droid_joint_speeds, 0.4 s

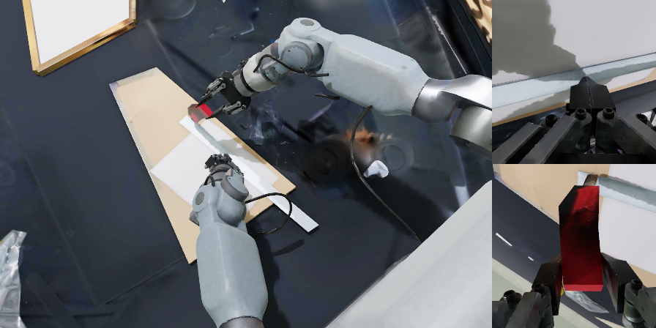R joints -38 74 3 59 141 -20 47, 578 -38 139, 35 63 -69, -84 -12 -53, 34. L joints 51 -83 5 -60 -146 -13 -23, 496 -32 22, 49 -42 -76, 87 32 38, 0. Camera 143 200 1126, 26 -22 -94, -64 -77 0

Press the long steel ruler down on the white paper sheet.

[-0.12, -0.06, 0.00, 0.17, 0.02, 0.05, 0.00, 0.86, 0.00, 0.00, 0.00, -0.01, 0.00, 0.00, 0.00, 1.00]
